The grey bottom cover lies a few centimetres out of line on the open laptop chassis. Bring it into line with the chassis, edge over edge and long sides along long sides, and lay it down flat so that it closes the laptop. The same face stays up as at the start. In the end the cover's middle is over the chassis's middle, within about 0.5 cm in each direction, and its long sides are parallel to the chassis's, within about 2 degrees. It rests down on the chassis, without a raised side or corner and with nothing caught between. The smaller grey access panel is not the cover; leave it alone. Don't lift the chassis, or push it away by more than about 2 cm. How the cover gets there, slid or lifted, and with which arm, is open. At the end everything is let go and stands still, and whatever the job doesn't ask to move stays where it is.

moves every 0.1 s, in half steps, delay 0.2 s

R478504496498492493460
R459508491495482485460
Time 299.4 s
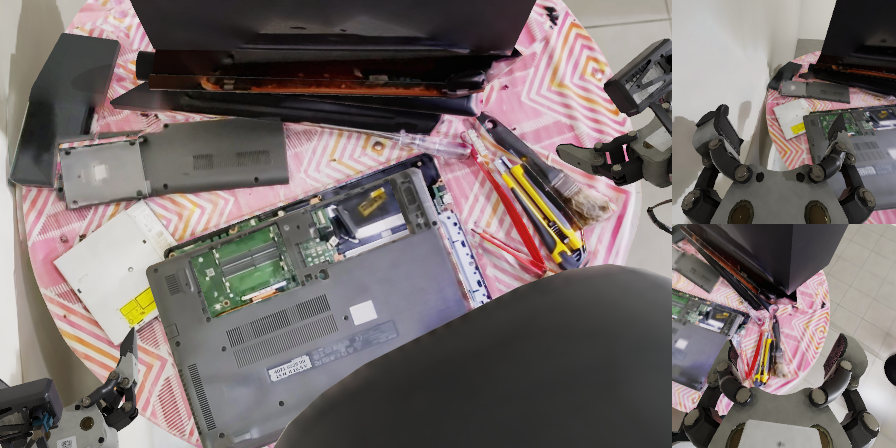C577 R569707328450562561577500563121e611694218 L434699270472525593596499529121e465673132

R436508489494472481460
R427508490496470477460
R451504494497480484460
R452504493497480486472e539486562
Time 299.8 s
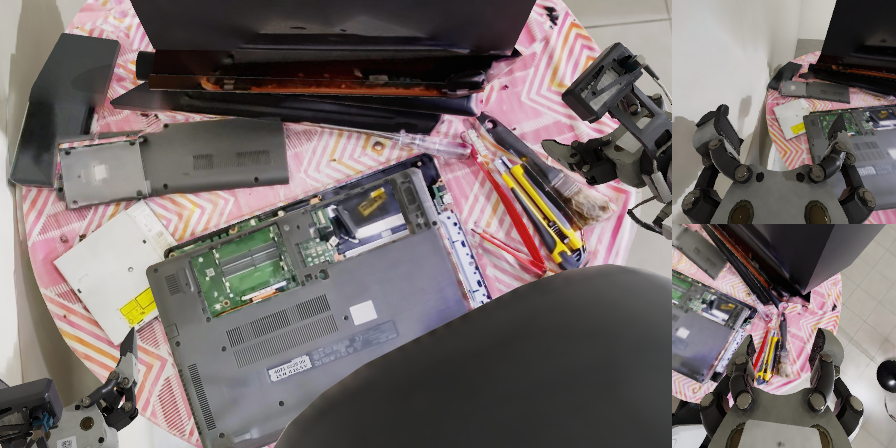C577 R559710326450571550566494575063e615694226 L434699270472525593596499529121e465673132

R441512491495474479488e547480586
R456510492496478482500
R453508493497478484500
R442516489495474479500e517478596
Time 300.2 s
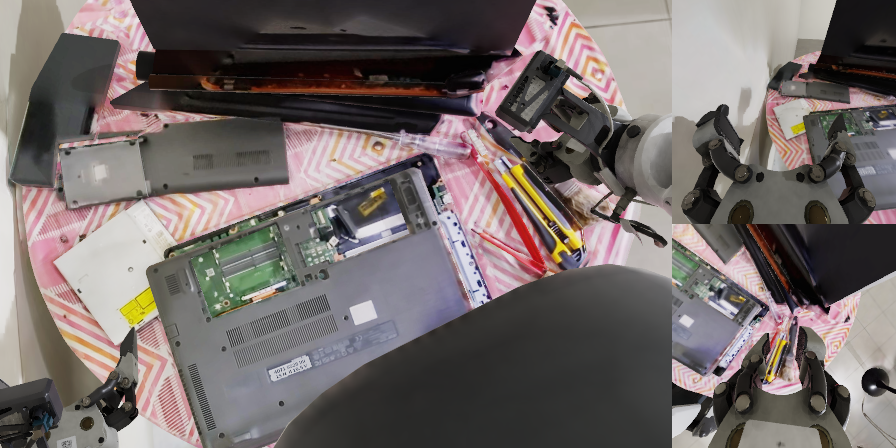C577 R550711324452577541554490584036e620692239 L434699270472525593596499529121e465673132

R453508493497480486500e529468583
R459510495498480482500
R445518492496474477500
R453510495497480486500e494476579
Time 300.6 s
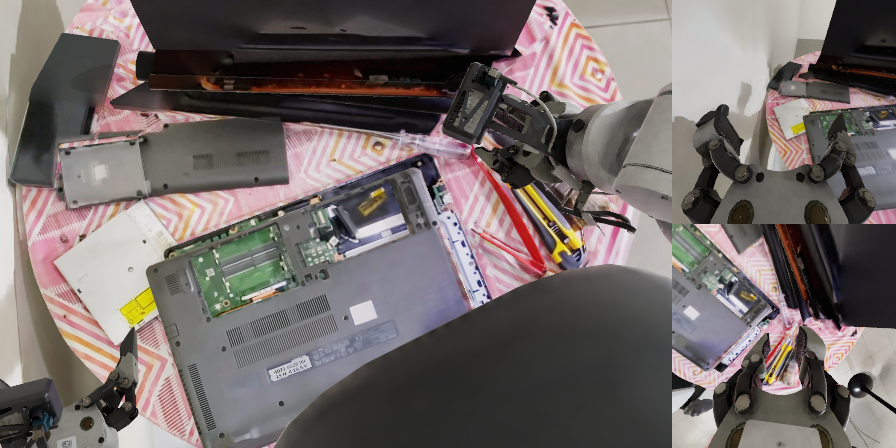C577 R541714322456584531540488591036e622688254 L434699270472525593596499529121e465673132

R452508497497480486500e489470581
R451520494496474477500
R456512497497480484500
R448510496497480486500e464476568
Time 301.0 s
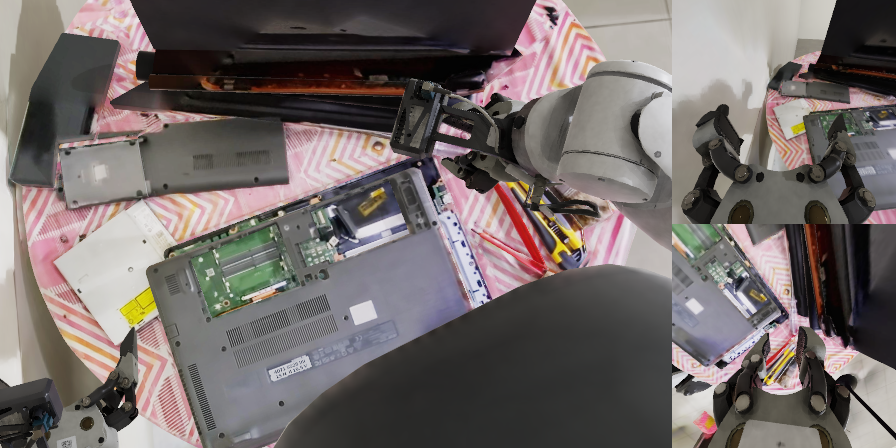C577 R530718321464591520521487597036e617684271 L434699270472525593596499529121e465673132

R441520491494474481500e461452592
R460514498497482484500
R461514502499482485500
R447524493495474479500e438454573
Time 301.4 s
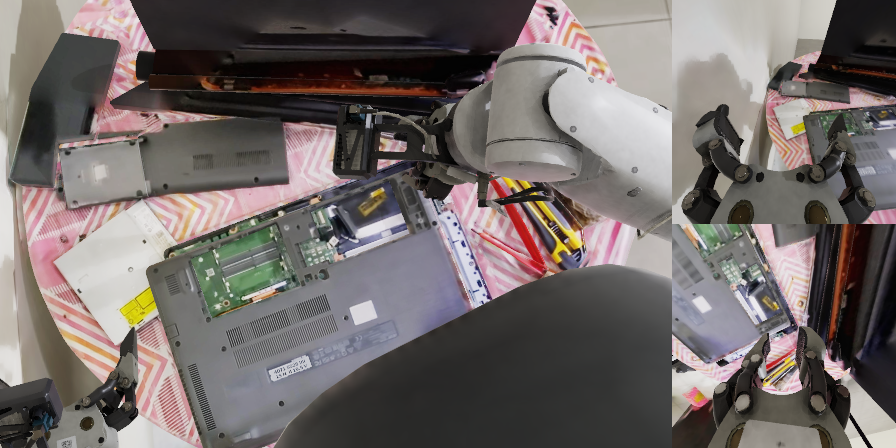C577 R522720319471595513508489599036e609680283 L434699270472525593596499529121e465673132

R458516493496480483500e455452562
R459516502499480485500
R452526497496476482500
R457522490495482485500e439466537
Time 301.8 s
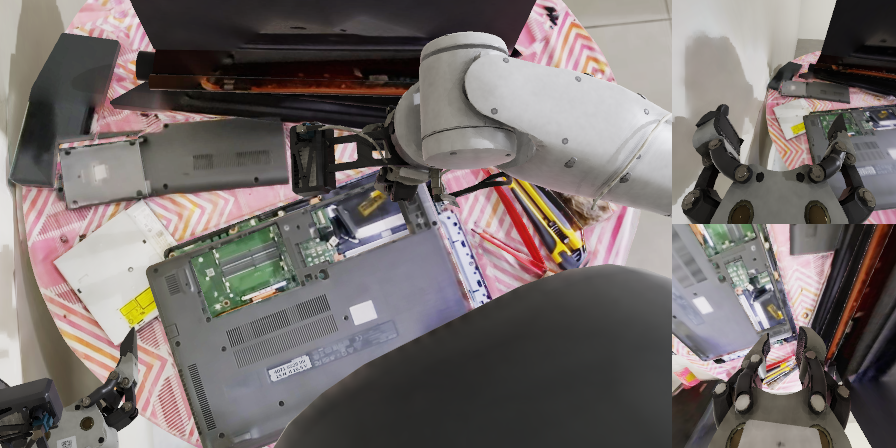C577 R514725318481598507492492599036e600673293 L434699270472525593596499529121e465673132

R465516497499484487500
R468520501499484487500
R466522494496484488500
R472518494497486490500e454470519
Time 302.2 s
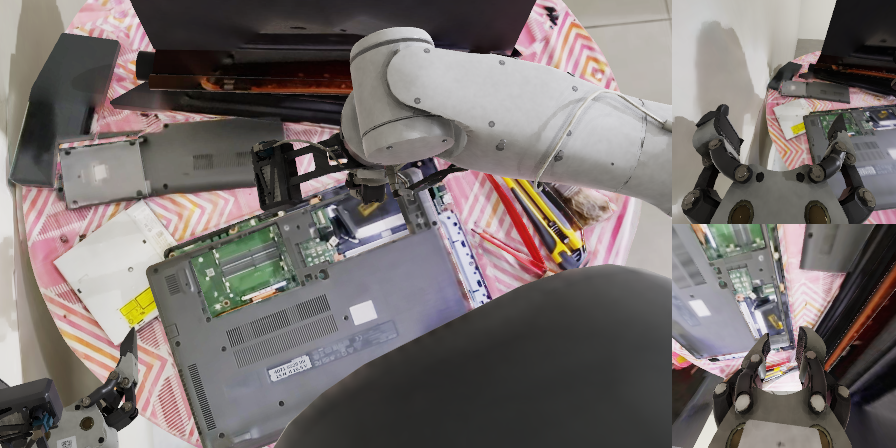C577 R505730317492600501478497597036e587668299 L434699270472525593596499529121e465673132

R484510498498492493500e471464521
R490506503500494494500
R489508502500494494500
R488510498500492496500
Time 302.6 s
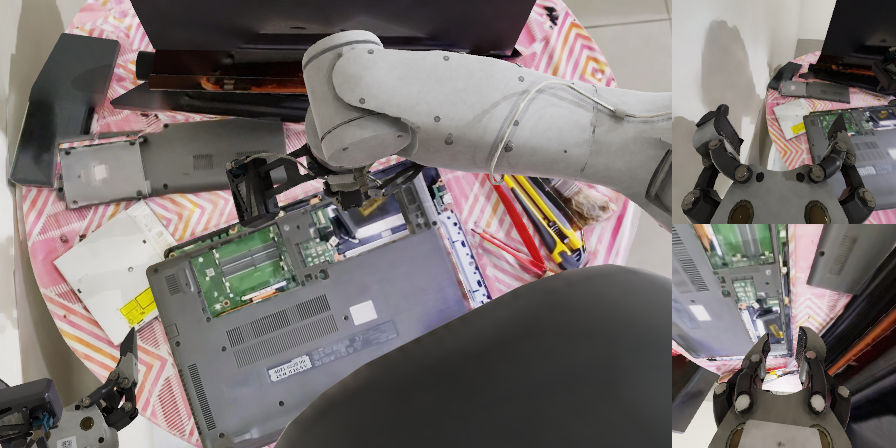C577 R502732316497600499472500596036e580664301 L434699270472525593596499529121e465673132

R491508496500494496500e480468514
R492508499500496496500e480460518
R493506506502494494500
R492506504500494496500
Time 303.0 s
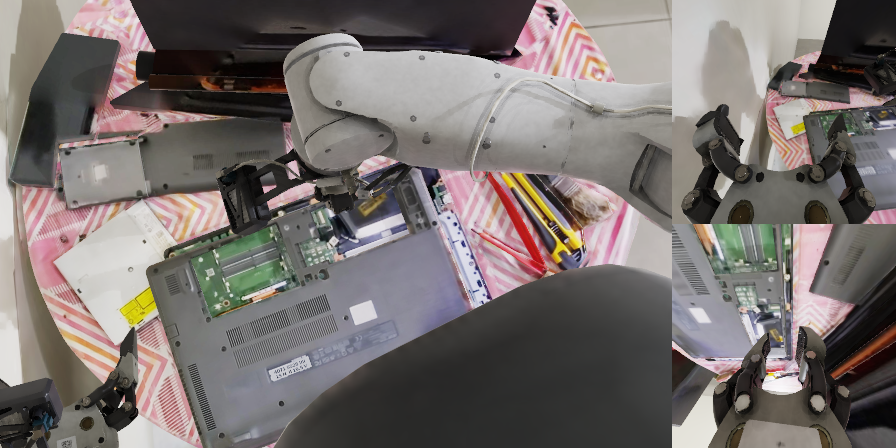C577 R500734316500600498468502595036e576662302 L434699270472525593596499529121e465673132

R493504497
Re492474510
Re496474511
R504498508
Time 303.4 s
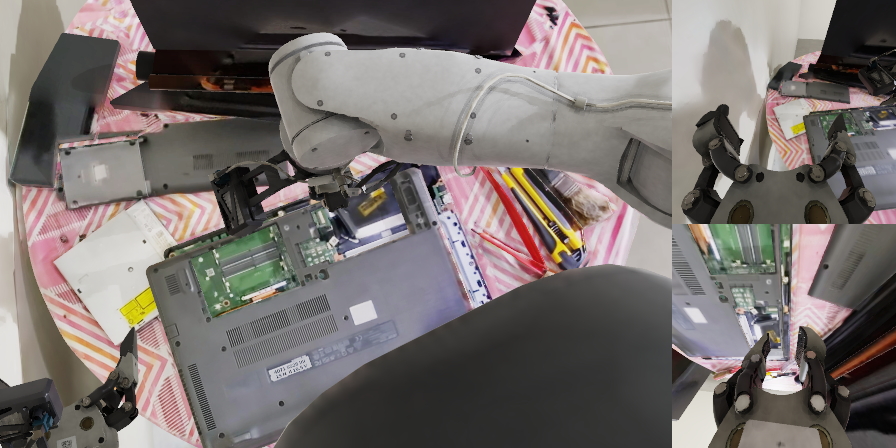C577 R499735315501600497466503594036e574659303 L434699270472525593596499529121e465673132

hold
hold
hold
R506518496
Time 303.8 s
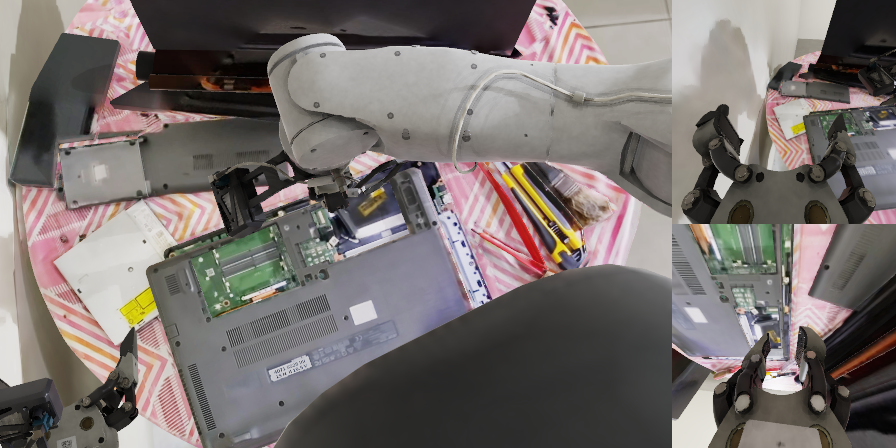C577 R499735316501600498466503594036e574657304 L434699270472525593596499529121e465673132

R509534493
R512532490
R509528493e500490504
R508524496e498484506
R508522501
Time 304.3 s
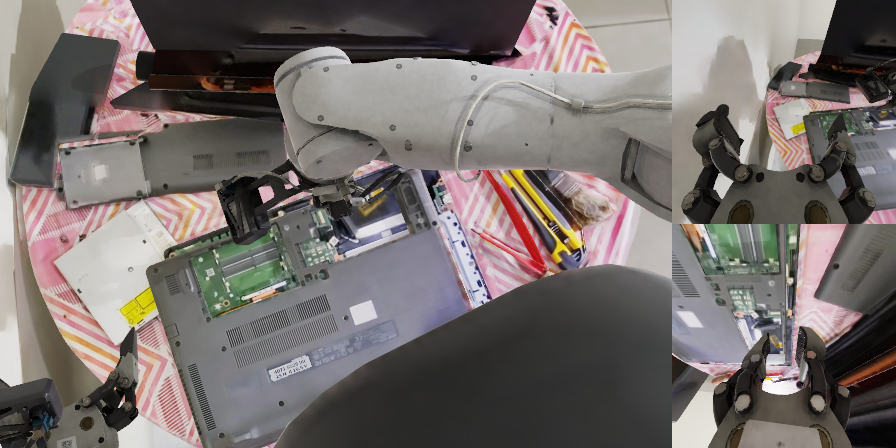C577 R501741314501600497466503594036e574658304 L434699270472525593596499529121e465673132

R504516500
R501514498
R501514496
R499514497e492490504
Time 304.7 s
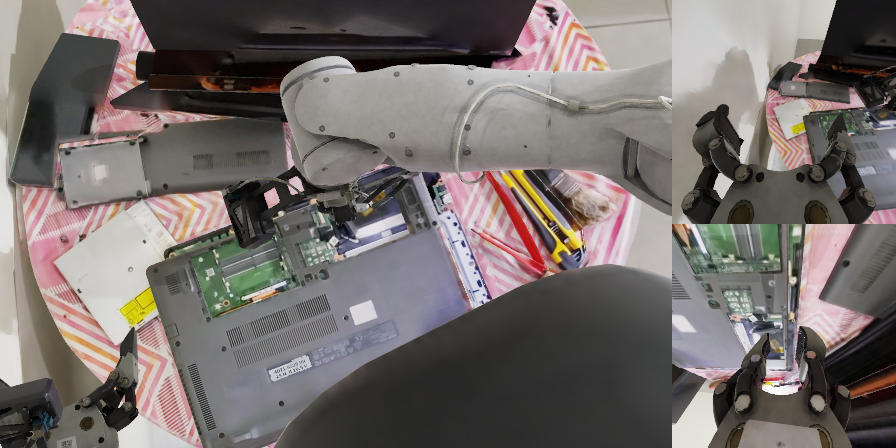C577 R502744314501600498466503594036e574657304 L434699270472525593596499529121e465673132

R499512497e492488504
R501508503
R500508500
R500506500
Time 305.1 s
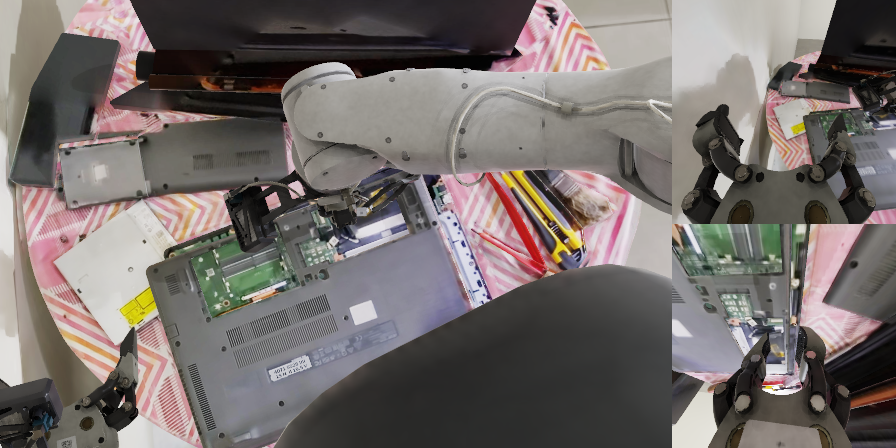C577 R502746314501600497466503594036e573656304 L434699270472525593596499529121e465673132

R499504497
R499504497
R499504497
R499504497
R501504498
R501504498
R501504498
R501504496
R501504496
R501504498
R501504498
R501504496
R501502496500500500464
R501500498500500500464
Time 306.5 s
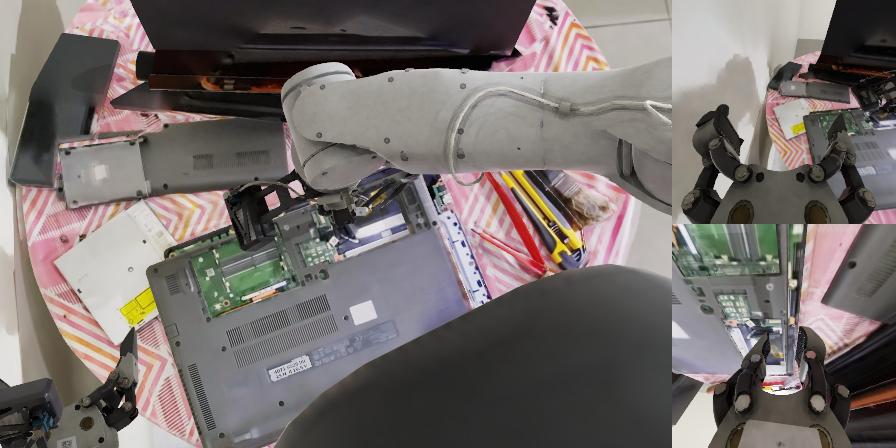C577 R501746314501600498466502594029e573656304 L434699270472525593596499529121e465673132

R501500498500500500477
R501500498500500500492
R501500498500500500492
R500502500500500500492
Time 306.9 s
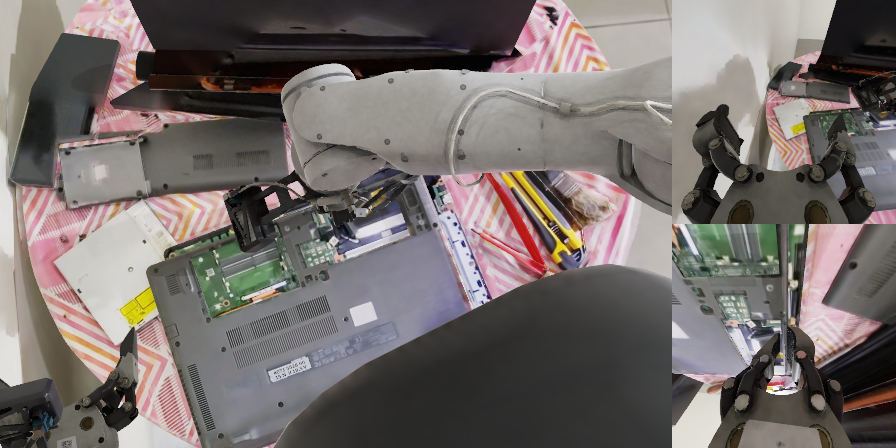C577 R502746314501600498466502594008e573656304 L434699270472525593596499529121e465673132

R502502501
hold
R503498503
R506494507
R512496513
R513498516
R510500514
R508500514500498500492
R508500512
